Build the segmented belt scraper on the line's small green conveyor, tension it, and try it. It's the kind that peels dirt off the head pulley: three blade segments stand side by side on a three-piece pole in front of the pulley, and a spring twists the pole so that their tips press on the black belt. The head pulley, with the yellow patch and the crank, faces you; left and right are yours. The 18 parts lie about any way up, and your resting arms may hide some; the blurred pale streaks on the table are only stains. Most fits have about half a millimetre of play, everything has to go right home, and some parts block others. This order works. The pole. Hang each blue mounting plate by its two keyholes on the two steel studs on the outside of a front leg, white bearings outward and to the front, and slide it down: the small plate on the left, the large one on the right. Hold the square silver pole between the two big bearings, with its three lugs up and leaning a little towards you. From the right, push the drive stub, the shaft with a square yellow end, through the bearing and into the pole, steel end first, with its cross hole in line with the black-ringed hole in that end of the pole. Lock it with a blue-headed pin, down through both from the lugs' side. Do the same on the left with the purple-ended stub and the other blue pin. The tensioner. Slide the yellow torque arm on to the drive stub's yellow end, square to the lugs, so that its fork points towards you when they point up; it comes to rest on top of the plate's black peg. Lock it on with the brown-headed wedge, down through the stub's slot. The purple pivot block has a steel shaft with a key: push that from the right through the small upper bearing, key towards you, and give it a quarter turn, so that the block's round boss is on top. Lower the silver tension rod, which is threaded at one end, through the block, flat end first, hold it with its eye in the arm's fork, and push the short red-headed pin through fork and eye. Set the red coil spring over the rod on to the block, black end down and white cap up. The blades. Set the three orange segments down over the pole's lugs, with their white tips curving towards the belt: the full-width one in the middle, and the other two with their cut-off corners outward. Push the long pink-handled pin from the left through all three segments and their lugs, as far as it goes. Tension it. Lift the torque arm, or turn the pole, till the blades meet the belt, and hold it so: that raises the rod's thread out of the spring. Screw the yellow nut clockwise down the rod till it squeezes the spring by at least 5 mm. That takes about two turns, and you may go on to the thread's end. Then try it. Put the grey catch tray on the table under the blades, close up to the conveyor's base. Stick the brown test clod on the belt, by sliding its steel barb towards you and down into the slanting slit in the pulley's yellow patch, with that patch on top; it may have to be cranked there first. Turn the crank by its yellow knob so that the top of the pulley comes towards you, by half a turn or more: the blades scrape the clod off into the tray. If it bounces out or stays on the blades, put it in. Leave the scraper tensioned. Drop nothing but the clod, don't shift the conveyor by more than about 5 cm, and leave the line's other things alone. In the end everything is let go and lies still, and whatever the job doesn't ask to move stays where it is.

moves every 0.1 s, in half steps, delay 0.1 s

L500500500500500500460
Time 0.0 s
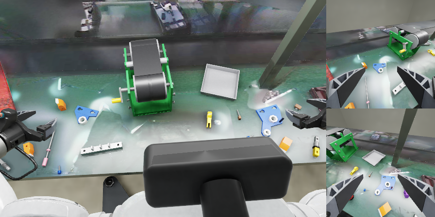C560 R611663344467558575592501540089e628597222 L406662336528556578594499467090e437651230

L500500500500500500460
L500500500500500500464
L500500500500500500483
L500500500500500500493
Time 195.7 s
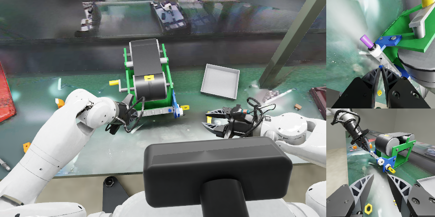C560 R537678340419544540544500590035e631602265 L475689350537585537546449573011e410635257

L500506502
L500508504500500498490
L500508506
L500506504
L502506504
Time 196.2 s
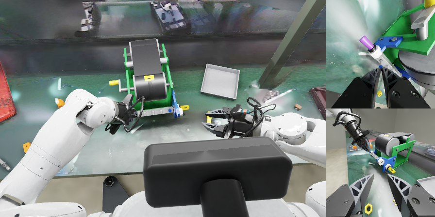C560 R537678340419544540544500590035e631602265 L474691351537585537545449573011e410635257

L502508506
L500508506
L500506504
hold
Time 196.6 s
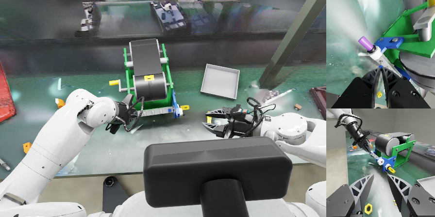C560 R537678340419544540544500590035e631602265 L474692352537585537545449573011e411636258

hold
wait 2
L500504502
L500506506
L500508506
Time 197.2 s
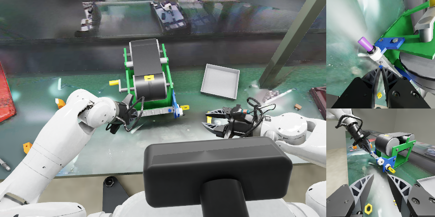C560 R537678340419544540544500590035e631602265 L474693352537585537545449573011e411636258

L500504504
L500504504
L500506506
L500508506
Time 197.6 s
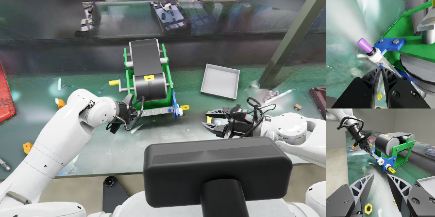C560 R537678340419544540544500590035e631602265 L474694353537585537545449573011e412636259

L500504504
L500504504
L500506504
L500508506
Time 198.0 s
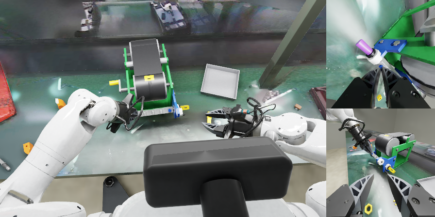C560 R537678340419544540544500590035e631602265 L474695354537585537545449573011e412637259

L500506504
L498504504
L498504502
L498504502
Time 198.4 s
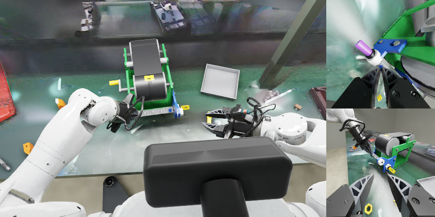C560 R537678340419544540544500590035e631602265 L474695354538585537546448572011e413637259

L498504502
L498504502
L498504502
L498504502
L498504502
L498504502
L498504502
L498504502
L498504502
L498504502
L498504502500498500525
L498504502500498500525
L498502500500500500519
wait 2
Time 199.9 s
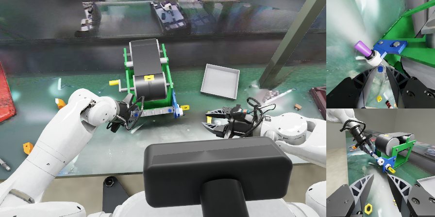C560 R537678340419544540544500590035e631602265 L474695355537585537545448573035e413637259

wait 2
L494492496
L491480491
L491480491
L491480491
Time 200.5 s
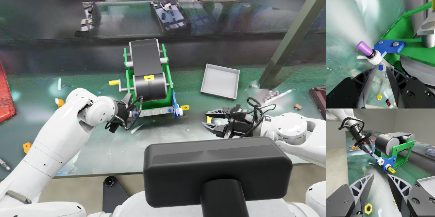C560 R537678340419544540544500590035e631602265 L473693354538585537546448572035e411636259

L491478489
L489474489
L487474489
L487474489
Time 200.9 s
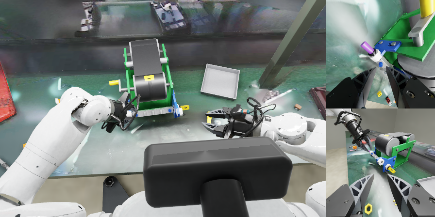C560 R537678340419544540544500590035e631602265 L471689352538585537545448572035e409634257

L490482493
L496492496
hold
hold
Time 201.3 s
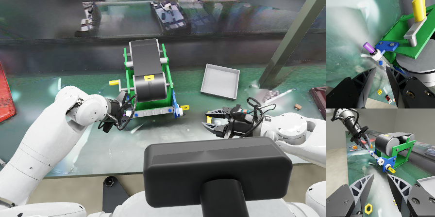C560 R537678340419544540544500590035e631602265 L470686351538585537546448572035e407632256

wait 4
R500500502e500502500
R495502512500506502500e498508504
R490504525498516504500e493516508
R485508537498522504500e491524509
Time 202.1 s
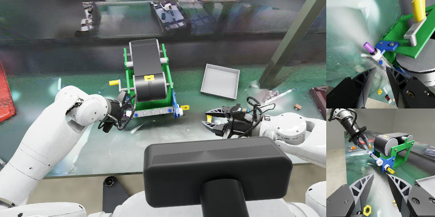C560 R537678342420543543548501588035e630603266 L470686350537585537546448573035e407632256

R481508543498526504500e487532511
R482510549496532506500e485538513
R484516549494538506500e481544511
R489524545492542505500e477550510
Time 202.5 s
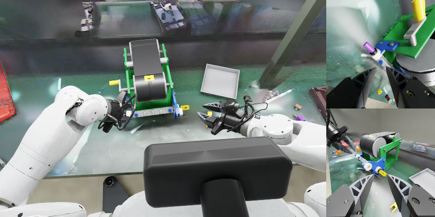C560 R535680352431543558566504575035e628610268 L470686350537585537546448573035e407632256

R493528538490544505500e473552508
R500534530486544501500e472554504
R506540521484544499500e468556500
R512544507482546499500e466558497
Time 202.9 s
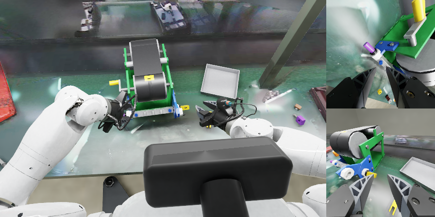C560 R536687360453548574587510549035e622620269 L470686350537585537546448573035e407632256

R515550493478546496500e464556493
R515550481478542496500e463554489
R516546471476538494500e463550485
R519548459475536492500e465546483
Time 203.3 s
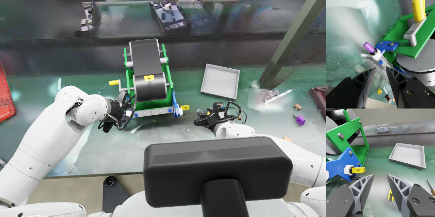C560 R541698358480561577598510517035e615631268 L470686350537585537546448573035e407632256

R515540457477532492500e465540483
R514536453479526492500e469534484
R513528457483522493500e473528484
R511522461485518493500e477524484
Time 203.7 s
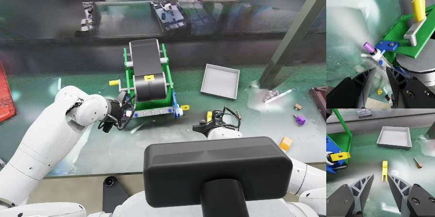C560 R545706349501573568600504494035e609638265 L470686350537585537546448573035e407632256

R506514470486512495500e483518489
R501508482492506499500e490510493
R500502494e496504496
hold
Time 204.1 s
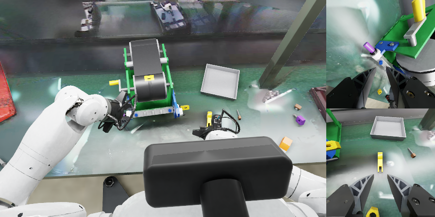C560 R547709344508578562599500486035e606642263 L470686350537585537546448573035e407632256

hold
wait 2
R501512518500500500505
R503522534500500500505
R505520537
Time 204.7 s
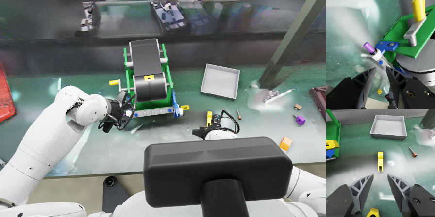C560 R547710345508578562599501486038e605642263 L470686350537585537546448573035e407632256

R506518529
R504516524
R504514520
R501510516
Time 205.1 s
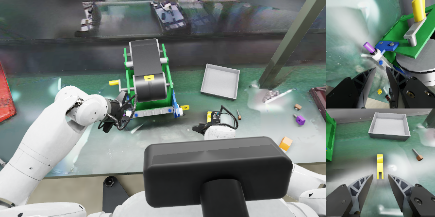C560 R548714350508578562599501486039e603643266 L470686350537585537546448573035e407632256

R501510514
R501508512
R501508510
R499510508
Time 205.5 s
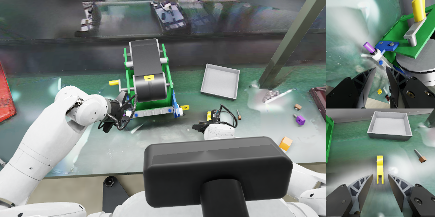C560 R548716353508578562599501486039e602644267 L470686350537585537546448573035e407632256

R499510508
R499506508
R500502506
hold
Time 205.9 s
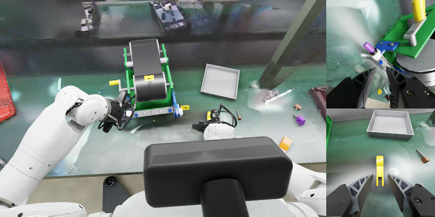C560 R548718354508578562599501486039e601644267 L470686350537585537546448573035e407632256

hold
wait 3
R500500500500500500461
R500500500500500500461
R500500500500500500475
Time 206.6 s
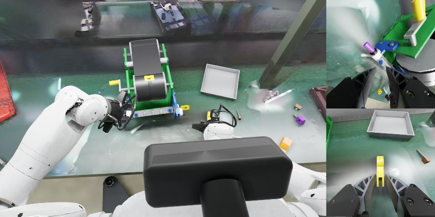C560 R548718354508578562599501486021e601644267 L470686350537585537546448573035e407632256

R500500500500500500485
R500500500500500500485
R500500500500500500485
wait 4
R500460500
R500420500
R501434508
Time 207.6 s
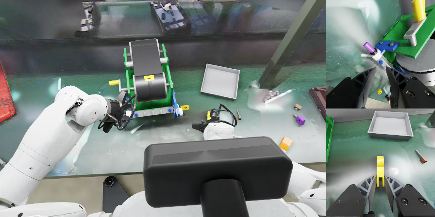C560 R548713353508579561599500486016e602643267 L470686350537585537546448573035e407632256

R504474506
R504500498
R504500498
R504500498
R504500498
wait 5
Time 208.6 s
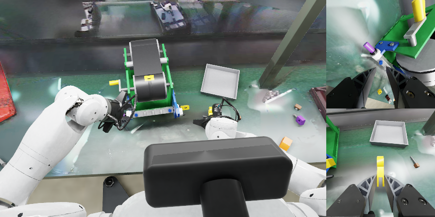C560 R548708354508578562599501486016e604642268 L470686350537585537546448573035e407632256

hold
R500502504504500498490e500500502
R493506512514498497490e498500504
R483508519526492496490e498500506
R468506522537486495490e495500508
R455502517542478495490e495500510
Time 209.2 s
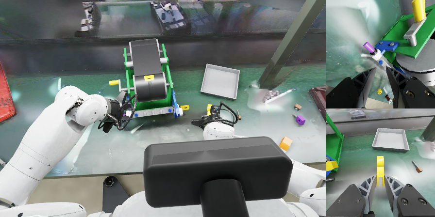C560 R546708358508568573599501489016e603642268 L470686350537585537546448573035e407632256

R439496505544470497490e495500512
R432490493540468499490e495500510
R439490485532470500490e495500508
R457494487520480502490e498500506
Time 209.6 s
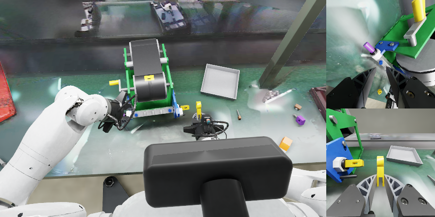C560 R535705359493542590600500508016e603642270 L470686350537585537546448573035e407632256

R480500494506490500490e498500504
R490498501
R496498502
R498496502
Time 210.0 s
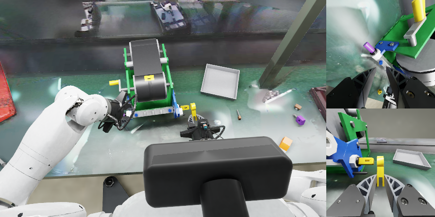C560 R531705357486538592599500515016e603642270 L470686350537585537546448573035e407632256

R498498502
R498498502
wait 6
R492500499502500500490
R486500499504500500490
R484502497
R486504495
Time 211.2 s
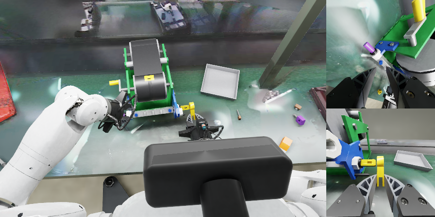C560 R529705358486536592599500515016e602643270 L470686350537585537546448573035e407632256

R490502495
R488502495
R486502493
R485502493
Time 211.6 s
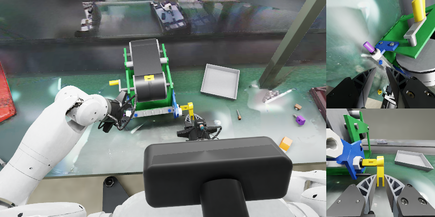C560 R528705358487536593599500514016e600643270 L470686350537585537546448573035e407632256

R484502495
R485502493
R485500493
R486500493
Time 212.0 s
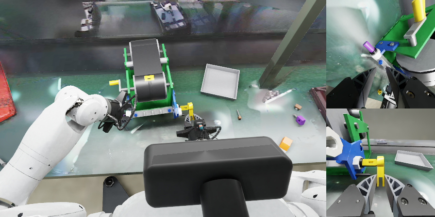C560 R528705358488536593599499513016e600644271 L470686350537585537546448573035e407632256

R486500493
R486500493
R486500493
R486500493
R486500493
R486500493
R486500493
R486500493
R486500493
R490500493
R494500496
R498500496
R502500496
R502500496
hold
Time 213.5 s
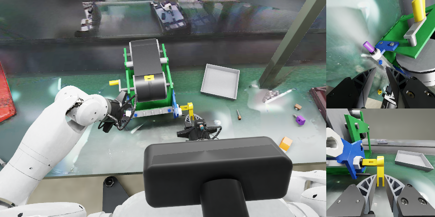C560 R528705358486536592599499515016e600643270 L470686350537585537546448573035e407632256

hold
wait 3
R500504498502502500490
R500504498506504500490
R500504498
